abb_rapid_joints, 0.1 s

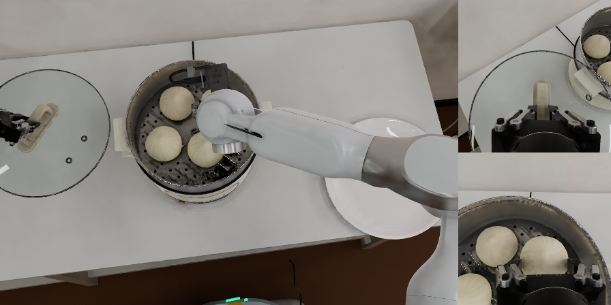R joints 30 74 -79 77 147 -17 56, 639 8 198, 46 4 -89, 8 -100 0, 72. L joints -76 -41 135 -84 -96 26 30, 586 381 303, 38 -26 -89, -56 -83 0, 18. Camera 188 18 1241, 31 -2 -95, -8 -100 0
T_ROB_R: MoveAbsJ [29.5,73.8,-79.4,76.8,146.5,-17.0,56.2], vmax, fine, tool0;
T_ROB_R: g_MoveTo 71.6;
T_ROB_L: MoveAbsJ [-75.7,-41.0,135.4,-84.0,-95.9,25.6,30.0], vmax, fine, tool0;
T_ROB_L: g_MoveTo 18.4;

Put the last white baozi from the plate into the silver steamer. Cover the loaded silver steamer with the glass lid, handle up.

T_ROB_R: MoveAbsJ [26.1,73.9,-77.5,75.9,143.6,-17.2,56.7], vmax, fine, tool0;
T_ROB_R: g_MoveTo 69.5;
T_ROB_L: g_MoveTo 0.0;
